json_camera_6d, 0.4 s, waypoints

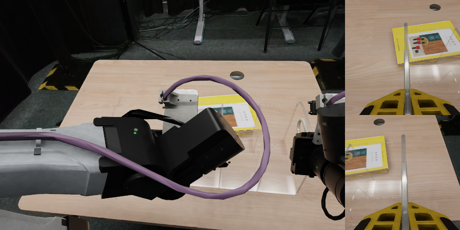R 255 48 456, 18 -23 96, 98 4 -17, 3. L 22 38 486, 15 -24 96, 99 3 -15, 3. Camera 554, -8 -66 -74
{"right": {"position": [0.255, 0.048, 0.456], "rotation": [-0.001, -0.973, -0.233, 0.984, 0.041, -0.174], "gripper": 0.003}, "left": {"position": [0.022, 0.038, 0.486], "rotation": [-0.002, -0.971, -0.240, 0.989, 0.034, -0.147], "gripper": 0.003}}

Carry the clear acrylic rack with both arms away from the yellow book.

{"right": {"position": [0.137, -0.038, 0.520], "rotation": [0.010, -0.962, -0.274, 0.985, 0.056, -0.161], "gripper": 0.000}, "left": {"position": [-0.092, -0.049, 0.545], "rotation": [0.016, -0.963, -0.269, 0.989, 0.054, -0.135], "gripper": 0.000}}
